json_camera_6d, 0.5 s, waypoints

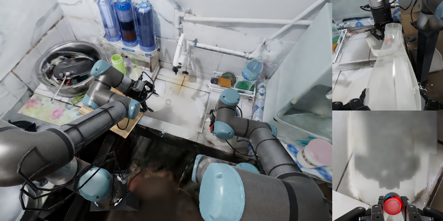R 247 96 1022, -2 49 87, 8 87 -49, 31. L -55 -35 937, 68 43 59, -32 90 -29, 78. Camera 986, 1 -51 -86
{"right": {"position": [0.247, 0.096, 1.022], "rotation": [0.997, -0.058, 0.058, 0.079, 0.870, -0.486], "gripper": 0.031}, "left": {"position": [-0.055, -0.035, 0.937], "rotation": [0.657, -0.004, -0.754, -0.323, 0.902, -0.286], "gripper": 0.078}}

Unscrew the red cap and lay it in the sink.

{"right": {"position": [0.253, 0.103, 1.025], "rotation": [0.996, -0.074, 0.048, 0.088, 0.859, -0.504], "gripper": 0.000}, "left": {"position": [-0.055, -0.035, 0.937], "rotation": [0.654, 0.006, -0.756, -0.329, 0.903, -0.277], "gripper": 0.038}}
